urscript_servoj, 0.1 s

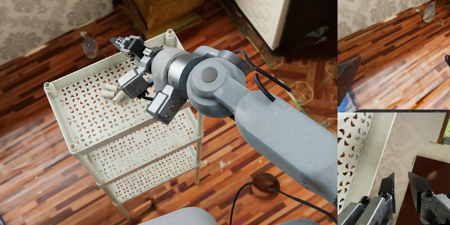R joints -55 -74 51 115 66 7 -15, 501 -23 859, 77 43 -47, 31 40 86, 19. L joints 40 -46 -31 -70 -14 36 48, 658 450 382, 74 -32 -59, -37 -93 3, 101. Camera -2 -5 1658, 37 -8 -92, -32 -95 -5
servoj([-0.9532, -1.2984, 0.8818, 2.0055, 1.1593, 0.1155, -0.2648]) # right
rq_move(208) # right
servoj([0.6910, -0.7997, -0.5496, -1.2227, -0.2522, 0.6369, 0.8300]) # left
rq_move(0) # left

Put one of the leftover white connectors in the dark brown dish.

servoj([-0.9755, -1.2718, 0.9581, 1.9559, 1.2932, 0.0089, -0.3936]) # right
rq_move(209) # right
